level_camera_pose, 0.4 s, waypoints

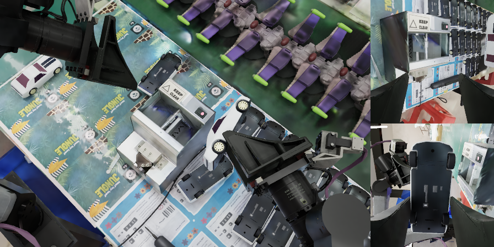R 78 512 189, -45 3 89, 12 99 3, 52. L -109 516 306, 80 59 9, 56 -68 -47, 68. Camera 758, 0 92 40, 100 0 0
R519628297455503589512599503052 L473629326580559509556432453068

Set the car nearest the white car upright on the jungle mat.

R519629296451493587490599502037 L491626316594534501533408481074
